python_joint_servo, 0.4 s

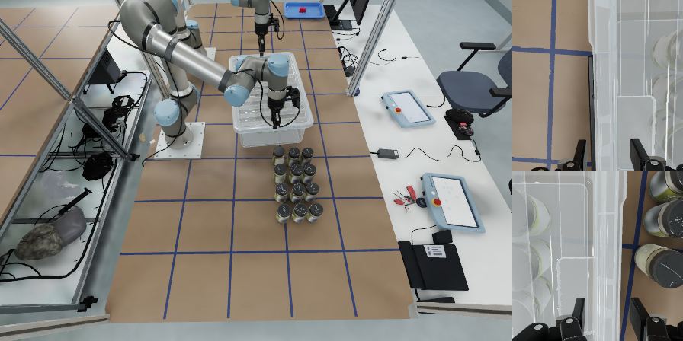R joints 69 -87 108 -112 -89 -26, 506 -421 199, 0 0 -100, 10 -100 0, 44. L joints -103 -94 -107 -69 90 -19, 454 130 200, -1 0 -100, 10 -100 0, 44. Camera 427 -1133 997, -1 50 -87, 100 -1 -2
right.servo_j([1.209, -1.521, 1.894, -1.963, -1.561, -0.452])
right.gripper.move(0.044)
left.servo_j([-1.802, -1.647, -1.864, -1.204, 1.568, -0.336])
left.gripper.move(0.044)

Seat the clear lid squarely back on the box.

right.servo_j([1.207, -1.575, 1.740, -1.754, -1.561, -0.454])
right.gripper.move(0.088)
left.servo_j([-1.801, -1.595, -1.710, -1.407, 1.569, -0.334])
left.gripper.move(0.087)
